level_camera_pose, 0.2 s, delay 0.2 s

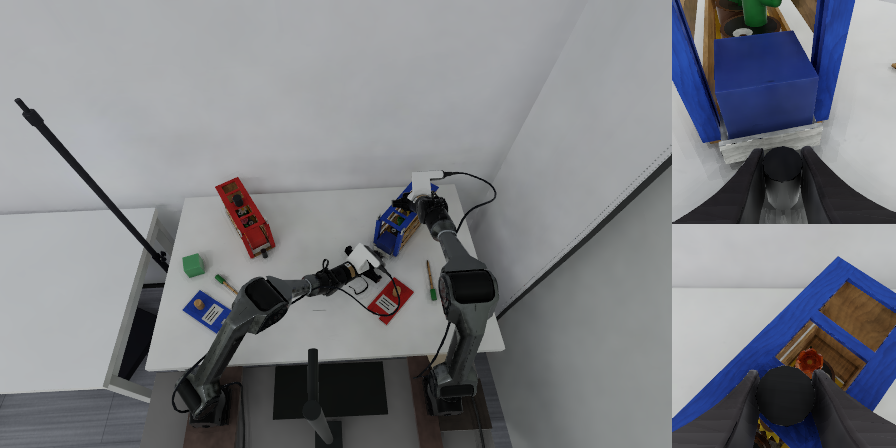R 215 873 678, -5 70 71, 100 0 6, 27. L 110 1008 551, 70 41 59, 64 1 -77, 19. Camera 1032, -2 83 56, 100 2 0
R554718420495570571600500506027 L527752388570541559564501423019

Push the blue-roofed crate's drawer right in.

R552718419495571570600500508000 L532751394570541559565500424000
